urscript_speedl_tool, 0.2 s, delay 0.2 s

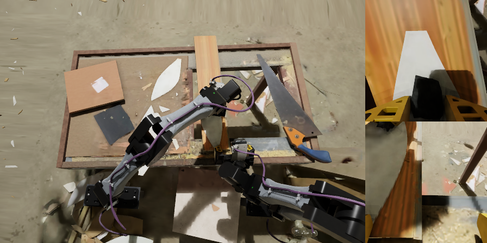R 196 875 172, -3 52 85, 100 -2 5, 93. L 122 869 340, 8 94 32, 98 -2 -19, 28. Camera 898, 0 95 30, 100 0 0

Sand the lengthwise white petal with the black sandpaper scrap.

speedl(in_tool([0.000, 0.000, 0.000, 0.00, 0.00, 0.00]), a=5) # right
rq_move(0) # right
speedl(in_tool([0.006, -0.001, -0.015, 0.00, 0.00, 0.00]), a=5) # left
rq_move(190) # left
